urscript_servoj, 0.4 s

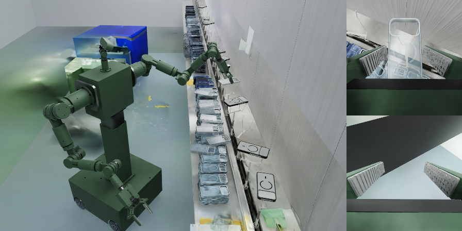R joints 112 -90 73 76 -9 -52 -158, 676 -413 -29, 75 0 -66, 0 -100 0, 85. L joints -160 -76 90 -69 17 117 -33, 619 726 354, 29 40 -87, 82 -57 1, 80. Torso joints 98. Base. Head 59 28. Camera 1352 -1155 1293, -47 70 -54, 83 56 0
servoj([1.9611, -1.5621, 1.2726, 1.3323, -0.1568, -0.8994, -2.7649]) # right
rq_move(0) # right
servoj([-2.7982, -1.3335, 1.5683, -1.2120, 0.2885, 2.0425, -0.5781]) # left
rq_move(17) # left
set_torso([0.098])
set_base([0.000, 0.000, 0.0000])
set_head([1.0290, 0.4913])

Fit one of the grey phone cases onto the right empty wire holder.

servoj([-2.8149, -1.3483, 1.6061, -1.1455, 0.3073, 2.0109, -0.6582]) # left
rq_move(31) # left
set_base([0.000, 0.000, -0.0009])
set_head([1.0271, 0.4915])
